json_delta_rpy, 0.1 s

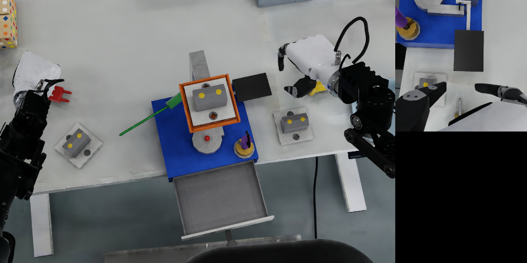R 509 -154 134, -5 46 -89, 98 21 5, 34, tips -15 117 192, -16 177 201, -26 128 150, -48 134 144, -69 139 137. L 545 344 28, 0 1 -100, 96 -27 0, 31, tips 57 129 192, 60 183 201, 60 136 146, 80 139 136, 101 145 128. Camera 95 35 1181, 29 -1 -96, -5 -100 0

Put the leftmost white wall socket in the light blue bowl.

{"right": {"position": {"x": -9.3, "y": 15.2, "z": 20.4}, "rotation": {"roll": 5.3, "pitch": 1.3, "yaw": 0.4}, "grip": 0.41}, "left": {"grip": 0.15}}
